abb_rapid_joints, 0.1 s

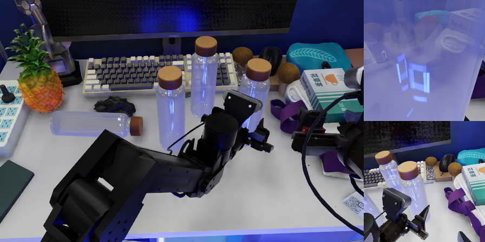R joints 40 49 44 -16 37 24, 288 -196 280, 95 2 -31, -3 -99 -17, 74. L joints -44 145 94 41 -6 1, 489 -157 77, 76 -62 -18, -63 -77 -1, 62. Camera -25 56 625, 69 -8 -72, -11 -99 0
T_ROB_R: MoveAbsJ [39.7,49.1,43.7,-16.5,36.8,23.5], vmax, fine, tool0;
T_ROB_R: g_MoveTo 74.1;
T_ROB_L: MoveAbsJ [-44.3,145.0,93.7,41.2,-5.7,1.3], vmax, fine, tool0;
T_ROB_L: g_MoveTo 62.3;

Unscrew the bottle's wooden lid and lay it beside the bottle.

T_ROB_R: MoveAbsJ [43.2,61.6,58.1,-30.3,43.7,33.1], vmax, fine, tool0;
T_ROB_R: g_MoveTo 74.4;
T_ROB_L: MoveAbsJ [-43.2,140.5,86.6,47.4,4.5,2.3], vmax, fine, tool0;
T_ROB_L: g_MoveTo 21.7;
